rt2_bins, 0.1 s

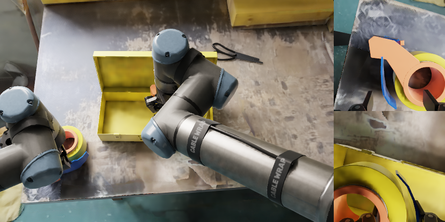R 474 -29 118, 0 0 -100, -14 99 0, 49. L 393 285 100, 0 1 -100, 97 23 0, 71. Camera 83 23 957, 42 -4 -91, -13 -99 -1

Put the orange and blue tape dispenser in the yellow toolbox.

0 128 128 124 128 128 128 229 128 128 128 128 128 128 50
